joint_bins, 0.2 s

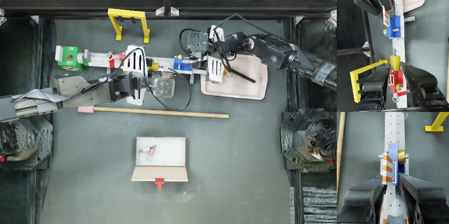R joints -42 6 25 42 35 -66, 231 -74 113, 3 61 -80, 100 -7 -2, 14. L joints 17 5 18 29 39 9, 206 46 156, 44 -40 -80, -86 7 -51, 20. Camera -1 4 897, 10 -1 -99, 0 -100 1

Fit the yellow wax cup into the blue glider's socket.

128 128 128 128 128 128 0 130 144 128 154 115 106 0
